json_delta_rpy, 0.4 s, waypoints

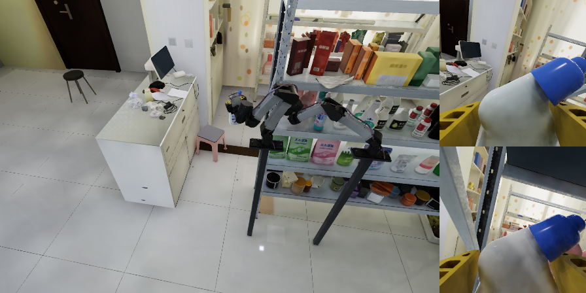R 373 199 183, 95 6 31, -3 -96 28, 73. L 138 528 227, 97 26 4, 23 -92 30, 71. Camera -1119 448 1031, 72 10 -69, 14 -99 0

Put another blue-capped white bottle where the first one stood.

{"right": {"position": {"x": 0.0, "y": 0.9, "z": -1.2}, "rotation": {"roll": -0.4, "pitch": 0.4, "yaw": 0.0}, "grip": 0.99}, "left": {"grip": 0.48}}
